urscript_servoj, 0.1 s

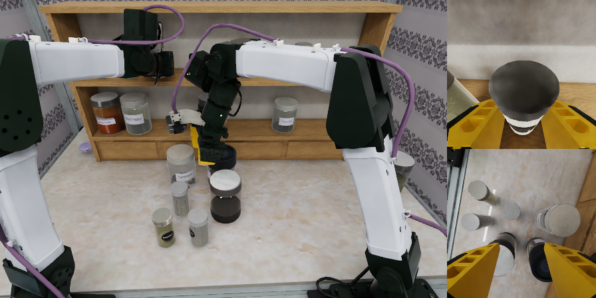R joints 45 118 114 -72 -17 -57, 283 48 172, -4 37 -93, 97 24 6, 66. L joints -18 99 86 -5 -21 -7, 517 167 318, 96 1 -29, 1 -100 -1, 43. Camera -229 12 530, 82 -3 -57, -4 -100 0
servoj([0.7783, 2.0566, 1.9943, -1.2525, -0.2886, -0.9983]) # right
rq_move(73) # right
servoj([-0.3209, 1.7199, 1.5069, -0.0887, -0.3589, -0.1143]) # left
rq_move(136) # left

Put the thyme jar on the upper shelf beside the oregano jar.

servoj([0.8909, 2.2363, 2.1203, -1.3224, -0.2101, -1.0380]) # right
rq_move(76) # right
servoj([-0.3209, 1.7346, 1.5217, -0.0971, -0.3583, -0.1162]) # left
rq_move(89) # left
